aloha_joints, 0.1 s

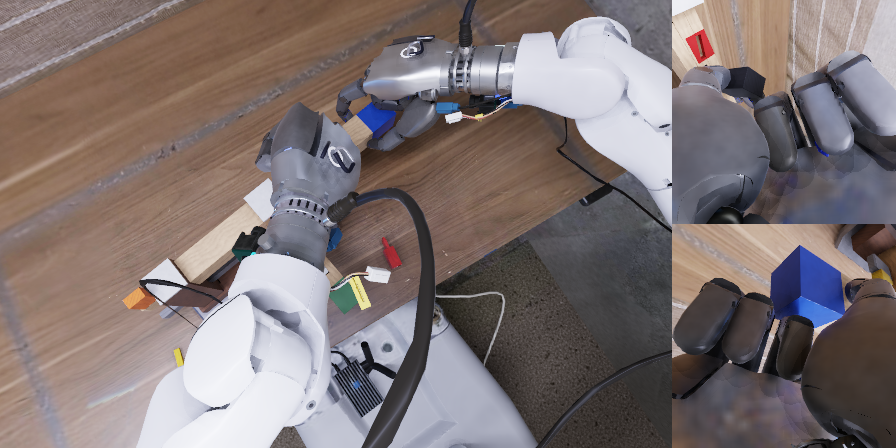R joints -38 -38 -8 -95 -25 19 48, 585 -170 190, -5 52 -86, -99 -11 -1, 34, tips -24 -142 236, -20 -181 236, -4 -138 138, 19 -142 130, 32 -145 124. L joints 10 35 53 -120 69 -13 -46, 563 -69 275, 54 13 -83, 63 -72 29, 20, tips -46 152 227, -45 180 228, -18 138 131, 4 142 127, 22 144 123. Camera 386 2 768, 18 -11 -98, -54 -84 0
[0.173, 0.613, 0.927, -2.099, 1.205, -0.219, -0.801, 0.21, -0.046, 0.152, 0.227, -0.045, 0.180, 0.228, -0.018, 0.138, 0.131, 0.004, 0.142, 0.127, 0.022, 0.144, 0.123, -0.658, -0.662, -0.136, -1.663, -0.436, 0.339, 0.846, 0.36, -0.024, -0.142, 0.236, -0.020, -0.181, 0.236, -0.004, -0.138, 0.138, 0.019, -0.142, 0.130, 0.032, -0.145, 0.124]

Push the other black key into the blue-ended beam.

[0.026, 0.569, 1.020, -2.039, 1.253, -0.412, -0.803, 0.00, -0.046, 0.152, 0.227, -0.045, 0.180, 0.228, -0.018, 0.138, 0.131, 0.004, 0.142, 0.127, 0.022, 0.145, 0.123, -0.658, -0.662, -0.136, -1.663, -0.436, 0.339, 0.846, 0.00, -0.024, -0.142, 0.237, -0.020, -0.181, 0.236, -0.004, -0.138, 0.138, 0.019, -0.142, 0.130, 0.032, -0.145, 0.124]
